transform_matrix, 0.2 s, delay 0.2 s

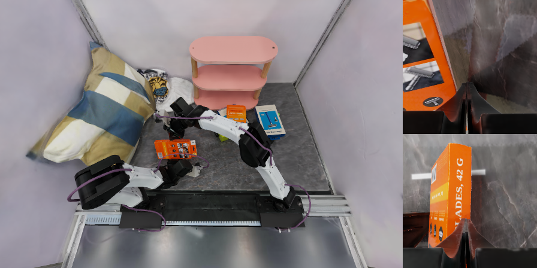R 290 189 114, -7 74 -66, 99 -2 -13, 0. L 218 181 12, 73 -7 -68, -68 3 -73, 0. Camera -113 17 855, 50 3 -87, 1 -100 -3
right matrix: 0.113 0.991 -0.072 0.290 0.668 -0.023 0.744 0.189 0.735 -0.132 -0.665 0.114; gripper: 0.000
left matrix: -0.072 -0.682 0.728 0.218 -0.997 0.028 -0.073 0.181 0.029 -0.731 -0.682 0.012; gripper: 0.000

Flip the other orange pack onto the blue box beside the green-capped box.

right matrix: 0.167 0.982 -0.086 0.243 0.756 -0.072 0.650 0.181 0.632 -0.174 -0.755 0.109
left matrix: -0.066 -0.685 0.725 0.208 -0.997 0.009 -0.082 0.181 0.050 -0.728 -0.683 0.014
